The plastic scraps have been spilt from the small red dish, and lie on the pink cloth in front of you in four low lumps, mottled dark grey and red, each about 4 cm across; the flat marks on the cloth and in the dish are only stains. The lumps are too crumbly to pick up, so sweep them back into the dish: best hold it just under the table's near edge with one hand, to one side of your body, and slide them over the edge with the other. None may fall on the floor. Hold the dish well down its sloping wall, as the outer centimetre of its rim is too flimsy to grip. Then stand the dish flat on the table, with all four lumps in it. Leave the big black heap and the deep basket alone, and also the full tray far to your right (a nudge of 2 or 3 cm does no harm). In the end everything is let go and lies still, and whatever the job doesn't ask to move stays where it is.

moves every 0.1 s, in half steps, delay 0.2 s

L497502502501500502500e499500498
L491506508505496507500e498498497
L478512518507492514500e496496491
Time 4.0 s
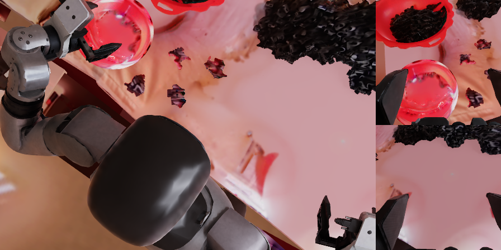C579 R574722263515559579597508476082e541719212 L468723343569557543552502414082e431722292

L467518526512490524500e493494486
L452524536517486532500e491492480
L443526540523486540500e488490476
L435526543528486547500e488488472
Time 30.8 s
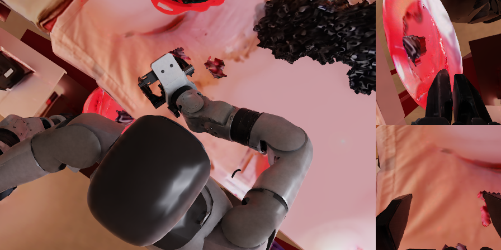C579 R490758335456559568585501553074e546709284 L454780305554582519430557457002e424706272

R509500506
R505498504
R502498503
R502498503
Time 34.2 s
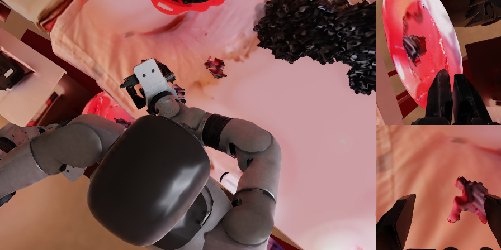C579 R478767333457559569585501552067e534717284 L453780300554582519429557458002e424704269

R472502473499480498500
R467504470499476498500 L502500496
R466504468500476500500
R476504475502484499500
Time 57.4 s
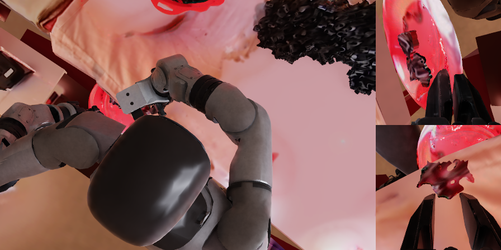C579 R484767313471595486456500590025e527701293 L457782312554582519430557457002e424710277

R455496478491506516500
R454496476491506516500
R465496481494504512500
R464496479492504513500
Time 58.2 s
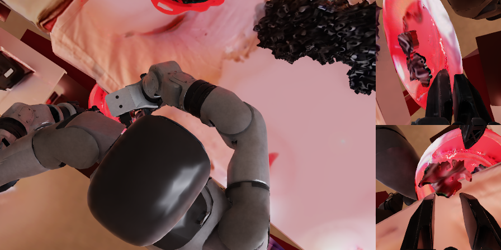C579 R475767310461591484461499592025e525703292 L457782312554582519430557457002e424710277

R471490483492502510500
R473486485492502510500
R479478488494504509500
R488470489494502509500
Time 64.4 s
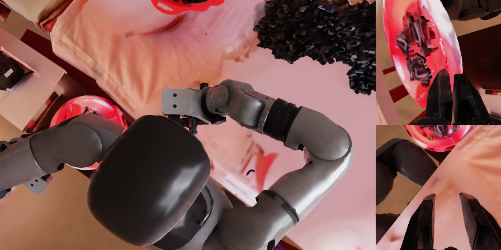C579 R498747304445583499499500600025e558692281 L437778295559577525433564462002e423703271

R518492497501508502500 L481480477502498499499e495478503
R517490496501508502500 L486474480502496499499
R519490496501508502500 L491468484505494497499
R519492496501508502500 L495472486505496497499
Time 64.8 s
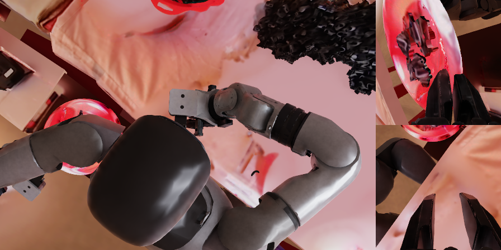C579 R501746303444583503505500600025e561691278 L434775292560575527434566463002e422700271

R518494497501508502500 L494470492505496497499
R517492496501508502500 L496470491505494497499
R517492496501506502500 L496466491505494497499
R518492497501506502500 L495466493505494497499
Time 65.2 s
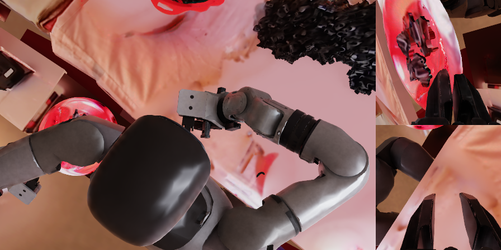C579 R505745303444583505510500600025e563690275 L434770291561573531437569464002e422696270

R513494498501506502500 L494474492503494498499
R513492498502506503500 L499476498503494498499
R515492497502506503500 L499476503505494497499
R513492498501506502500 L502476503503494498499
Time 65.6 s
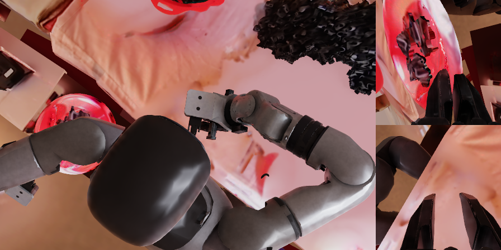C579 R508744302444582508515500599025e565689272 L434764291563569535440572465002e422692268

R512494496501504502500 L504484509502494499499
R515494497501506502500 L507488514498494501499
R518492497501506502500 L508492519498494501499
R512494499 L505494511497494502499
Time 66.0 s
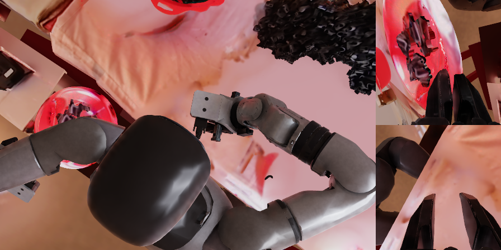C579 R510744302443582511519500598025e567689269 L435760294564566539443575466002e423690267

R509494499501504502500 L506498513497494502499
R510494498501506502500 L506500515498496504499
R513494498501506502500 L509502520
R513494498501506502500 L509502520497496502499
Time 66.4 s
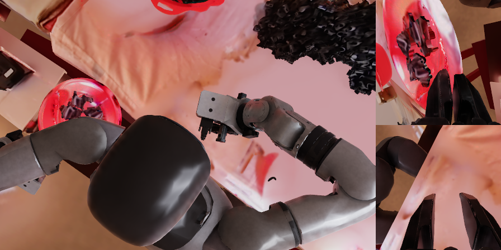C579 R513743302443581513522500598025e568688267 L437759298563566541444575465002e422688268

R513494498 L510502522497494502499
R515494497501506502500 L512502524498494501499
R512494496 L513502525
R510494498500504500500 L509502520498496501499
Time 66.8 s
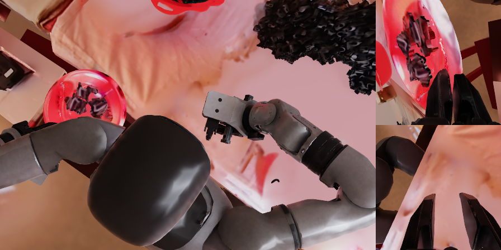C579 R515742302443581515525500597025e569687264 L440759302562567541444574464002e422688269

R508494497500504500500 L509500520497494502499
R510496498501504502500 L510502522498494501499
R513496498501506502500 L513500525
R512494499 L511502526498496501499
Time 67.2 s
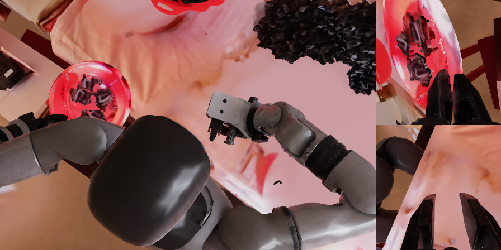C579 R517741301443580517529501596025e570687262 L443760307561567543445574462002e422689270

R512494499500504500500 L511502526
R510494498 L511502526498494501499
R510496498500504500500 L511502526498494501499
R509496499 L509500520
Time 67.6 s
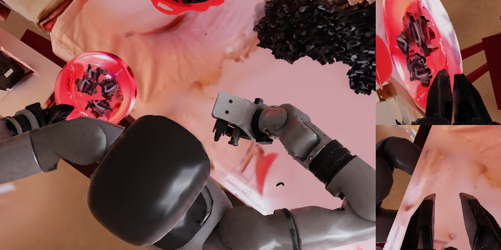C579 R519741301443580518532501595025e570686260 L445760312560567544445574461002e421690272

R507496500503504501500 L510500522
R509496499 L510500525501496502499
R509496499501504502500 L512500528501494502499
R509496499 L511500529501494502499
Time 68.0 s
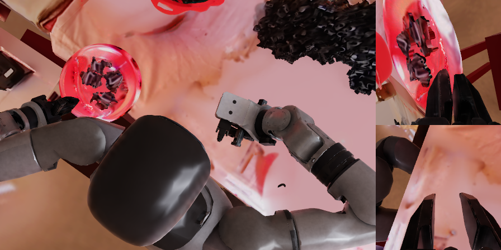C579 R520740300443580519533501594025e570686258 L448760316560567544446574460002e421691273

R509496499 L512500531
R509496499500504500500 L512502531501494502499
R507498500 L508502521
R507498500 L508500521
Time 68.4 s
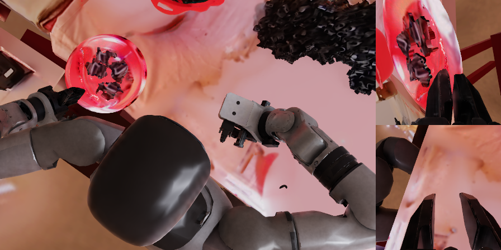C579 R521740300443580520535501594025e571685257 L451760321558567546447574459002e421692275

R506498498 L509500523498496501499
R507498500500504500500 L513500530
R507498500 L513500532500494500499
R506498498 L512500531501494502499
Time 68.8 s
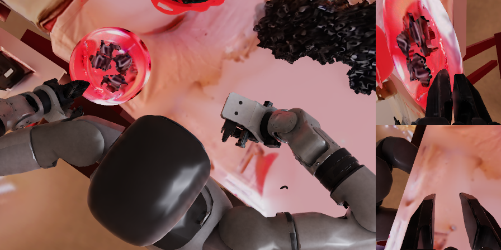C579 R522740300443580521536501593025e571685256 L453760325557567546447574458002e420694277

R504498499 L506500520
R504498499 L507500517
R504498499 L508502519500496500499
R504498499503502501500 L510502522
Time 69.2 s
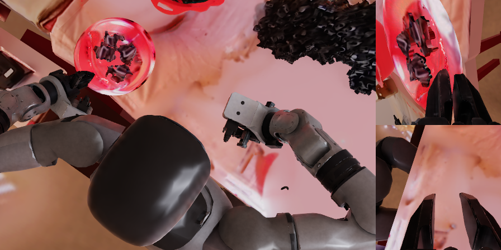C579 R523739300444580522537501593025e571685255 L455760330556568548448574457002e420696279

R506498501 L509502520
L507502517500496500499
L505502514
L504506512
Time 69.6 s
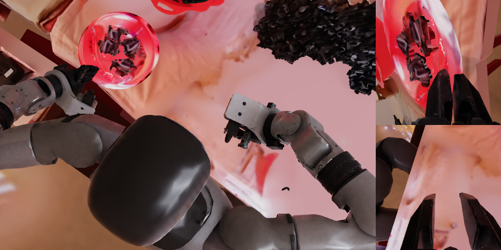C579 R523739300443579522538502592025e571685254 L457760333556567548449574457002e420697281

L505508511
R503500501 L502510510
L501510509
L500508507
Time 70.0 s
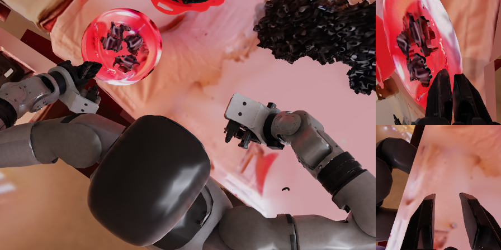C579 R523739300443579522538501592025e571685254 L458761335556567549449574456002e420699282

L500508507
L500508507
L500506507
L499506506
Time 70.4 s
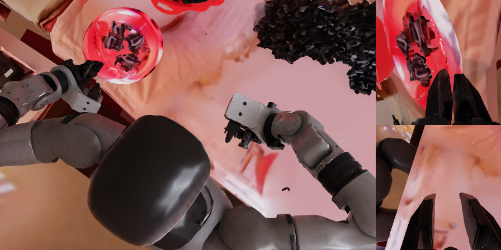C579 R524739300443579523538501592025e571684254 L459762336556567549450574456002e421700283

L499506506
L499508506
L499508506
L501508504
